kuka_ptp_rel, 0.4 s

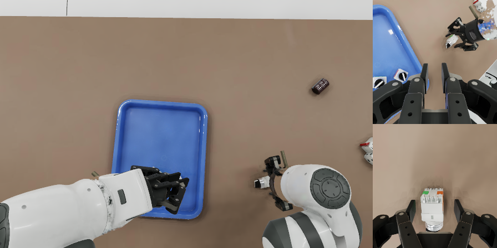R joints 8 -2 11 -147 2 145 97, 420 -248 18, 0 0 -100, -98 -20 0, 64. L joints -27 -16 -13 -132 -46 141 21, 431 12 257, 16 -62 -77, -50 -72 48, 21. Camera 452 7 883, 16 -1 -99, 0 -100 1

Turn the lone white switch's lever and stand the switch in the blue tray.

R: PTP_REL {A1 0.00, A2 -0.17, A3 0.03, A4 -0.12, A5 0.06, A6 0.16, A7 -0.02}
R: GRIP(24.1)
L: PTP_REL {A1 0.00, A2 -0.03, A3 0.00, A4 -0.03, A5 0.00, A6 0.10, A7 0.00}
L: GRIP(21.4)
